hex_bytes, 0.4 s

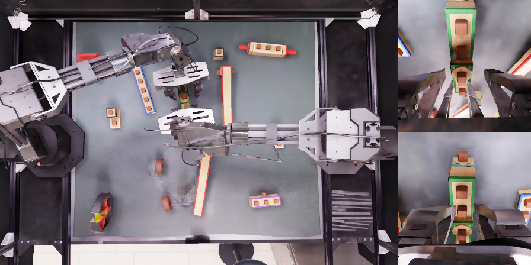R -35 771 100, -5 94 33, -98 2 -19, 23. L -36 761 144, 9 93 -36, 98 -2 19, 54. Camera 846, 1 100 4, 100 -1 0

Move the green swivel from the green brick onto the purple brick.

8008008008008008009297F67FC80C800800800000
